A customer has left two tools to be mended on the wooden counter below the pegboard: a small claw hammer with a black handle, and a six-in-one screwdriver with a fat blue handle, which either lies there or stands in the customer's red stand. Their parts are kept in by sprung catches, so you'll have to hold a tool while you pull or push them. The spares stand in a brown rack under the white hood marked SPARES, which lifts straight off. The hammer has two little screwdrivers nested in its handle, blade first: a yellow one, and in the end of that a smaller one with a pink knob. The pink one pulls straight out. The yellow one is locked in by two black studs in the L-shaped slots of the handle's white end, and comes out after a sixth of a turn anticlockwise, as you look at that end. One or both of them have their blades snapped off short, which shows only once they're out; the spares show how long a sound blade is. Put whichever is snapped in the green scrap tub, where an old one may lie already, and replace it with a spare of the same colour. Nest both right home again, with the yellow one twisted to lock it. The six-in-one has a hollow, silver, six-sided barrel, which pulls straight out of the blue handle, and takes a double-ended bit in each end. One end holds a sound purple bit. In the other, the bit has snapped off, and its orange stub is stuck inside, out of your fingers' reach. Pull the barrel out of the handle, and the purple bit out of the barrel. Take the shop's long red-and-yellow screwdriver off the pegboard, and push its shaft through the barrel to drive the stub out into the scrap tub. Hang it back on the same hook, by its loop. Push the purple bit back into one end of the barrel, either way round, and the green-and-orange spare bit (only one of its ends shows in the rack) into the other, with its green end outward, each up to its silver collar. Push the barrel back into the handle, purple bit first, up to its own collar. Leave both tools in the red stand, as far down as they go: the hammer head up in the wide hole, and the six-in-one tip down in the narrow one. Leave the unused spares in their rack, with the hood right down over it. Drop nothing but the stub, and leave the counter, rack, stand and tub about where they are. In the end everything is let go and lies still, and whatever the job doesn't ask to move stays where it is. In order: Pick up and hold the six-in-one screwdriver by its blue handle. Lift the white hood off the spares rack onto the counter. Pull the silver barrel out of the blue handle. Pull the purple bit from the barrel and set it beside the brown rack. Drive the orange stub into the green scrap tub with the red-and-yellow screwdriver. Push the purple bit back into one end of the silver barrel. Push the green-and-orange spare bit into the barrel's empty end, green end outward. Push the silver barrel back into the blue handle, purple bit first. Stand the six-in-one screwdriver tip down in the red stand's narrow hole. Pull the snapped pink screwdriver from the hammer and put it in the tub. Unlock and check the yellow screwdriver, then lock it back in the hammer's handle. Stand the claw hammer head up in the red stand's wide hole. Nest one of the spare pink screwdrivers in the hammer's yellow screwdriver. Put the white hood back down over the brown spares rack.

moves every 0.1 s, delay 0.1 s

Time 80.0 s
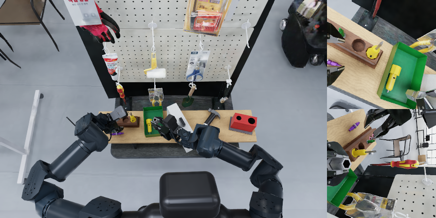C563 R481757363430538560565499576020e595737293 L438765363527590536549519415043e388712274

L502489504509489488506
L503489504510490488508
L503490504510490488506
L503489504510489488507
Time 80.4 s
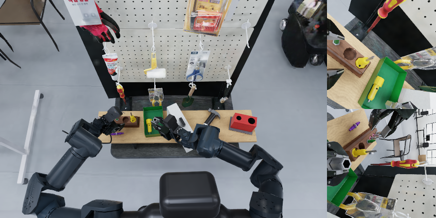C563 R481757364430538560565499576020e595737293 L439759366534578553565522427052e388719265

L502489503510489488500
L503489504510490487500
L503490504510489487500
L503490504510489488500
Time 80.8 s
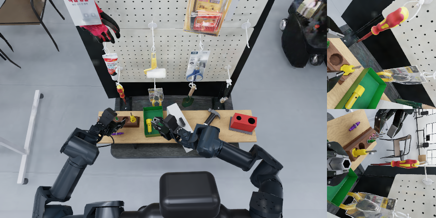C563 R481757364430538560565499576020e595737293 L439753369536561571579521442058e393730256

L504489503510490488500
L503489503510490488500
L502490504510489488500
L502490504510489487500
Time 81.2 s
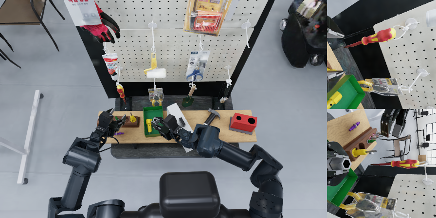C563 R481757364430538560565499576020e595737293 L440748371532543584590514459058e402742249

L503489504510490487500
L503489506510489489500
L503489508510489490500
L505491512511490493500
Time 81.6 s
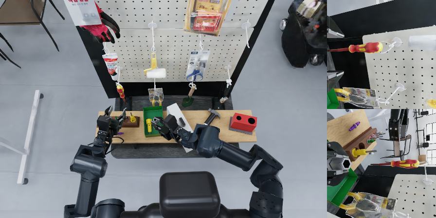C563 R481757364430538560565499576020e595737293 L440742375523523595597504476058e414750244

L502495514509490496500
L504497512507493497500
L503495510506495498500
L503498508504495498500
